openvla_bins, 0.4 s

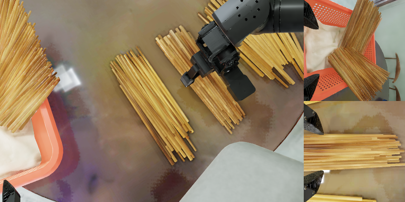R 140 -74 1009, -2 20 98, -84 53 -12, 79. L -360 180 766, -26 -63 73, 95 -30 8, 92. Camera 989, 0 -21 -98

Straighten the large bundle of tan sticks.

128 127 121 128 128 128 220 128 128 128 128 128 128 255
